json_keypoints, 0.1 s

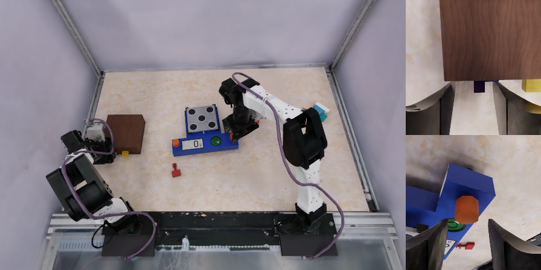R 319 -65 92, -2 -4 -100, -87 -48 3, 47. L 272 440 33, 64 -5 -77, -2 -100 5, 46. Camera -169 10 967, 49 4 -87, 0 -100 -4
{"right": {"points": [321.1, -60.8, 212.3, 348.3, -49.2, 91.3, 289.5, -81.7, 93.6]}, "left": {"points": [194.8, 446.0, 124.7, 271.0, 407.5, 34.1, 272.2, 473.5, 31.1]}}

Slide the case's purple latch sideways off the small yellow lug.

{"right": {"points": [321.8, -63.9, 197.8, 350.4, -51.1, 77.1, 290.2, -82.4, 78.6]}, "left": {"points": [195.3, 448.2, 120.7, 271.2, 413.1, 28.6, 271.7, 479.3, 27.5]}}
